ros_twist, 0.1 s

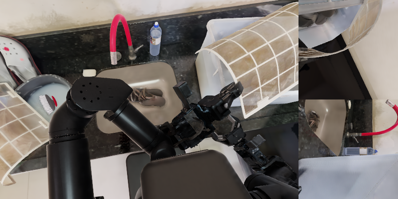R 232 -292 81, 89 42 -17, 43 -91 0, 107. L 299 -251 350, 49 -87 10, -42 -13 90, 11. Camera 174 47 775, 30 -5 -95, -17 -99 0

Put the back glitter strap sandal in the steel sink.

right_twist: {linear: {x: 0.000, y: 0.000, z: 0.000}, angular: {x: 0.00, y: 0.00, z: 0.00}}
right_gripper: {position: 0.107}
left_twist: {linear: {x: 0.000, y: 0.000, z: 0.000}, angular: {x: 0.00, y: 0.05, z: 0.00}}
left_gripper: {position: 0.052}
